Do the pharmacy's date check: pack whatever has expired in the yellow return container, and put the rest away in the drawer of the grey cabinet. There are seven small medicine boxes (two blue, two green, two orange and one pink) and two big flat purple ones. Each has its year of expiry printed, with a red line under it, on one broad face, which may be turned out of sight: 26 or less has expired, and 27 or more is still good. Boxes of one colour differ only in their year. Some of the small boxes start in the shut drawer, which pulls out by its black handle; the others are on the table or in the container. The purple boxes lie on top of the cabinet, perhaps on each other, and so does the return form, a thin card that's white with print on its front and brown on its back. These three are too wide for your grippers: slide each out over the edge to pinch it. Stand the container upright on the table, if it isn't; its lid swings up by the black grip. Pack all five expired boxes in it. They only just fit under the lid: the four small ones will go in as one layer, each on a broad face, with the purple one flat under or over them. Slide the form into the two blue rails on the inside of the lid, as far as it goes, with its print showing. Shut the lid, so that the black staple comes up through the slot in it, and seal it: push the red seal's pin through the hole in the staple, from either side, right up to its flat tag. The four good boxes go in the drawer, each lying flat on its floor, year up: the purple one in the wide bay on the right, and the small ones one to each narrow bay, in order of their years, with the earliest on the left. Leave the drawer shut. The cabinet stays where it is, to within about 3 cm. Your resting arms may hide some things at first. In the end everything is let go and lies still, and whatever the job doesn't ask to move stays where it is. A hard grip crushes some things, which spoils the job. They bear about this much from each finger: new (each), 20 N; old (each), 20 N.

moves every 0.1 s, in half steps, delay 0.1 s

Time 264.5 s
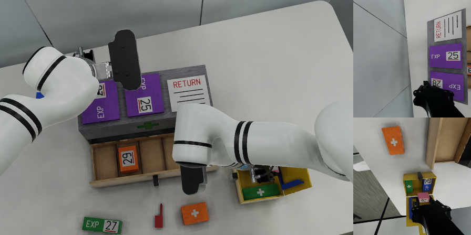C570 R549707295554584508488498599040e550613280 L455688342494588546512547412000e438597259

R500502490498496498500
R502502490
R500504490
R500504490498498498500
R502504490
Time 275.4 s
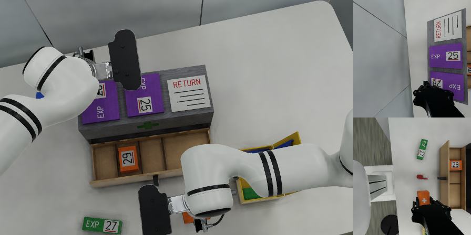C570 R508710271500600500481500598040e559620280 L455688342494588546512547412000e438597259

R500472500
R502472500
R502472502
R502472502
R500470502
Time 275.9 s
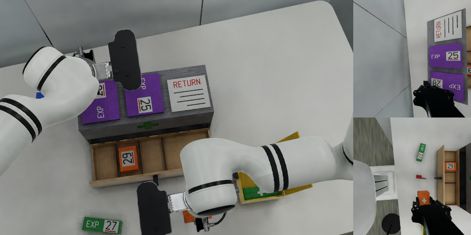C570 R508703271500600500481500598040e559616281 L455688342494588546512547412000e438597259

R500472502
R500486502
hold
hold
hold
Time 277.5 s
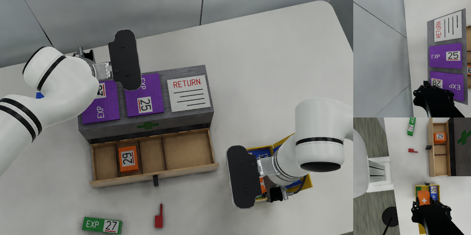C570 R543701284500600500486500599040e595615279 L455688342494588546512547412000e438597259

hold
R499510508
R495518515
R493522515
R493514507
R494514509
R494518513
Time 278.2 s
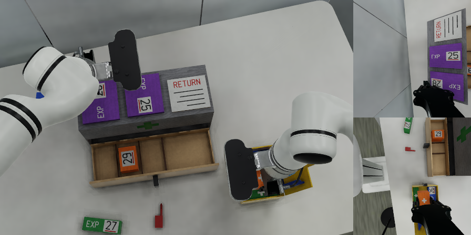C570 R543705288500600501486500599040e594616279 L455688342494588546512547412000e438597259

R493520517
R492514509
R493516505
R493522507
R493522503
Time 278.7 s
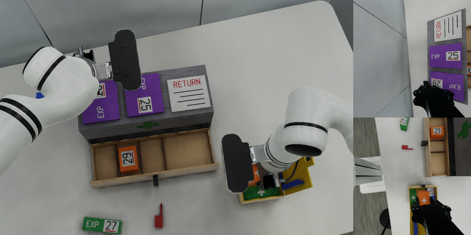C570 R542710292500600501486499599040e592618279 L455688342494588546512547412000e438597259

R494520497
R493516495
R490512496
R492516497
R494520497
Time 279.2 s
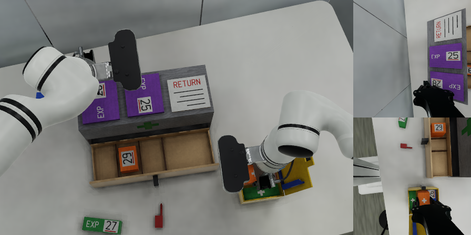C570 R541714292500600501486499599040e591620278 L455688342494588546512547412000e438597259

R497522495
R497522495
R501516496498500500514
R503508494498500500506
R499502496
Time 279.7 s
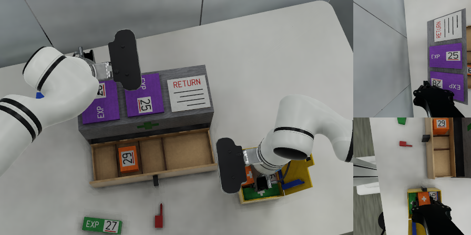C570 R541718292500600500486500599046e590622277 L455688342494588546512547412000e438597259

R497500495
R496500497
hold
hold
R498488498
R500476500
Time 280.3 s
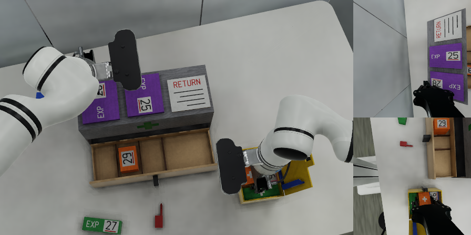C570 R541717290500600499486501599046e590622278 L455688342494588546512547412000e438597259

R501476504
R505476505
R504472503
R503470505
R503470505
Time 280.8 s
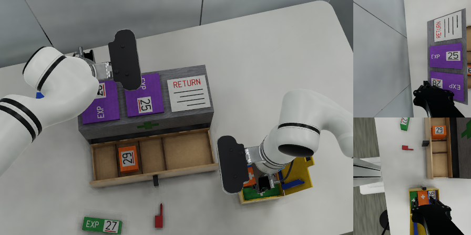C570 R541710290500600499486501599046e591619279 L455688342494588546512547412000e438597259

R503470505
R503480505
R501492504
R502498502
hold
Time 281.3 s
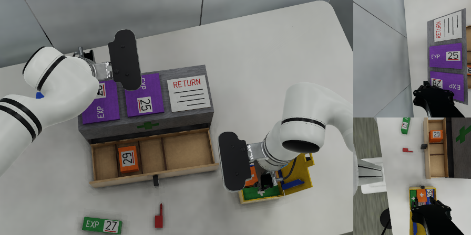C570 R541707291500600500486500599046e590617280 L455688342494588546512547412000e438597259

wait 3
R504504503503500484508
R504512503506500468508
R490514496504496466505
R491512494504496466500
R493512495506498467500
R493514495504496468500
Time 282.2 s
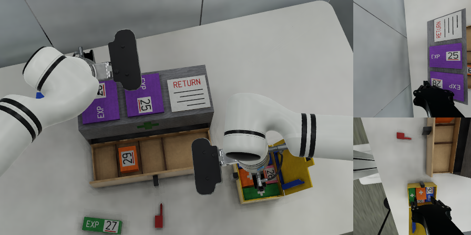C570 R543709292528596504488500599053e571617282 L455688342494588546512547412000e438597259

R495516493501496480500
R497518493499496492500
R505518497501498496500
R500512498
R501512496
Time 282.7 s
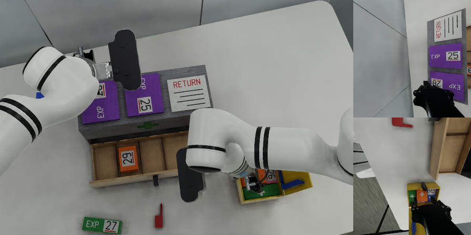C570 R543713292540591506486499599053e559620279 L455688342494588546512547412000e438597259

R504514499
R504514499
R505512497
R503512496
R503510496
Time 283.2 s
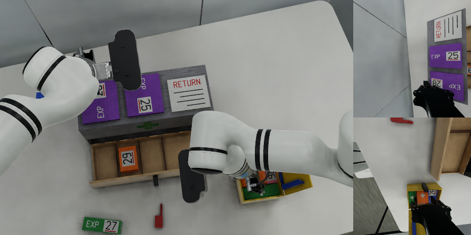C570 R544715292540591506486499599053e559621279 L455688342494588546512547412000e438597259

R500506498498500500494
R500504498498500500494
R497504495500500500488
R497502495500500500488
R496502497500498500490
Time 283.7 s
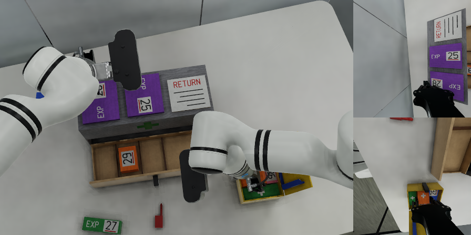C570 R544716292540591506487500599042e559621279 L455688342494588546512547412000e438597259

R498500500500500500495
R498500500500500500495
R500502500500500500495
R502496500497500516505
R504490501494500532500
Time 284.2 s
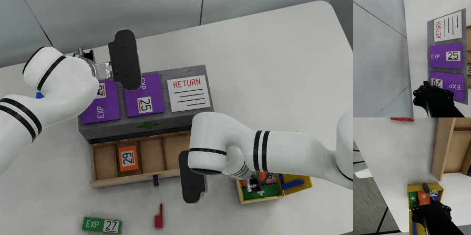C570 R543716291538592506485500599040e561621279 L455688342494588546512547412000e438597259

R517488507496504536500
R521490510496504536500
R519494507496504536500
R521494508496506536500
R518496503497504520500
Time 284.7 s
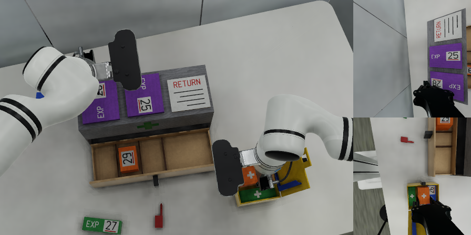C570 R543714291505600501484500599040e587619280 L455688342494588546512547412000e438597259

R515500505e516490499
hold
R503498505
R504498503
hold
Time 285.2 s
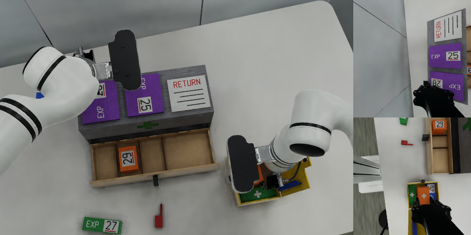C570 R545714292499600500485500599040e595617278 L455688342494588546512547412000e438597259

hold
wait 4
R494500499
R489500496
R487502494500498502500
R489502494
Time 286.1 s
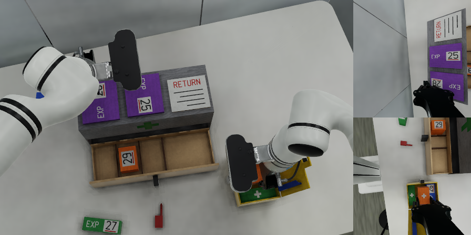C570 R544713292499600500486500599040e594617278 L455688342494588546512547412000e438597259

R487502494500496502500
R487502494
R487500496
R492504497
R496508497
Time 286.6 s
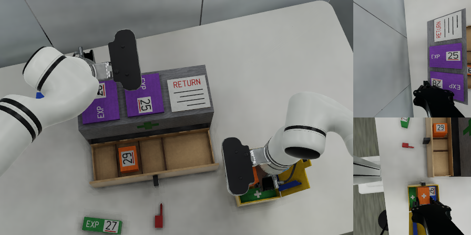C570 R542714291499600500484500599040e593618278 L455688342494588546512547412000e438597259

R496510497
R496510497
R496510497
R498510498
R498510498
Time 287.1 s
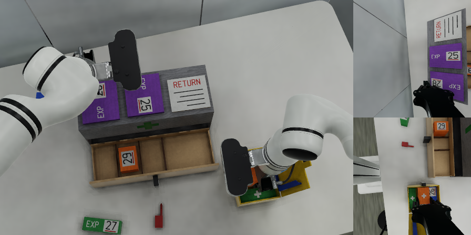C570 R542715291499600500484499599040e592619278 L455688342494588546512547412000e438597259

R498510498
R496510497
R497510495
R497506495
R498504498
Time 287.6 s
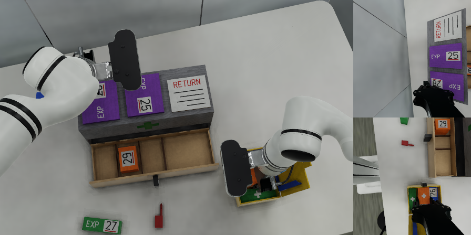C570 R542717291499600500484499599040e592620278 L455688342494588546512547412000e438597259

hold
hold
R496502497
R496502497
hold
hold
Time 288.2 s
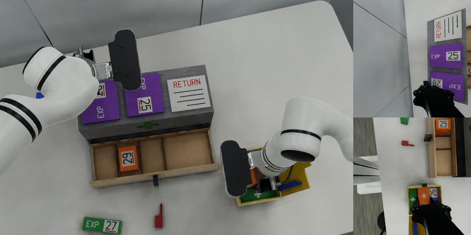C570 R542718291499600500484500599040e592620278 L455688342494588546512547412000e438597259

hold
R500500500500500502514
R500500500500500502506
hold
hold
hold
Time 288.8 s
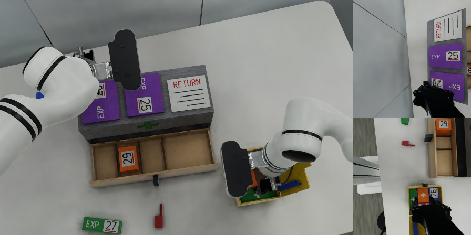C570 R542718290498600500484500599046e593620278 L455688342494588546512547412000e438597259

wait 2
R500488500
R500476498
R504476501
R504476503
R502474502
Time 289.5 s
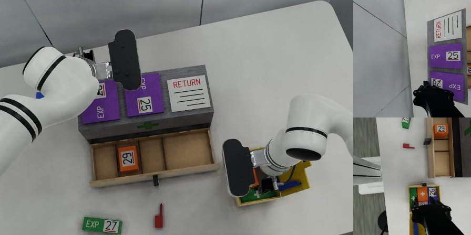C570 R542714290497600500484500599046e594618278 L455688342494588546512547412000e438597259

R501470504
R504470503
R504470503
R502484502
R502494502
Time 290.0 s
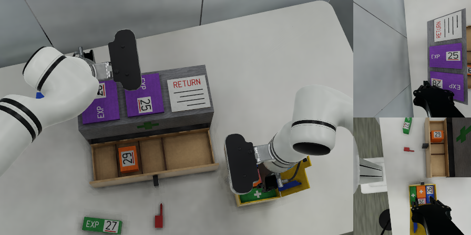C570 R542707290497600500484500599046e595614279 L455688342494588546512547412000e438597259

hold
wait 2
L500506500502498502500
L500512500
L504518499
L502518500
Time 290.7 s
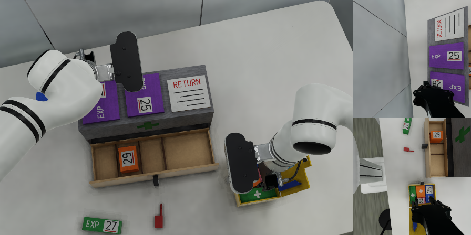C570 R542706290498600500484500599046e595614280 L456690342493588547513548413000e439598259

L496518499
L496518499
L500512490
L501504480
L500500476e473502489
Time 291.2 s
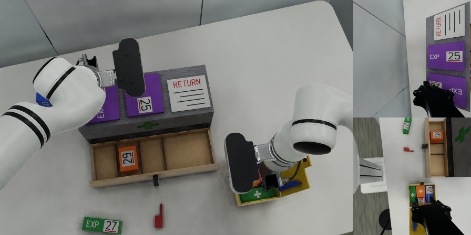C570 R542706290498600500484500599046e595614280 L456693340493588547513547413000e438599259

L496500477e473504489
L496502485
L498498489
L498500486
L499502484
